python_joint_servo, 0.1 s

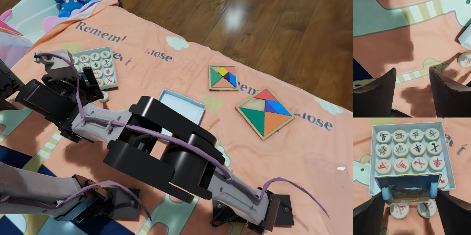R joints 67 135 97 8 46 26, 336 299 106, 90 27 -35, 27 -96 -4, 69. L joints 43 99 78 -51 -2 -5, 259 446 140, 21 23 -95, 75 -67 0, 47. Camera 49 -11 601, 35 3 -94, 4 -100 -2
right.servo_j([1.175, 2.356, 1.690, 0.137, 0.807, 0.446])
right.gripper.move(0.069)
left.servo_j([0.746, 1.729, 1.357, -0.885, -0.029, -0.092])
left.gripper.move(0.047)

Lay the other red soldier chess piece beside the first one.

right.servo_j([1.155, 2.375, 1.724, 0.118, 0.791, 0.451])
right.gripper.move(0.064)
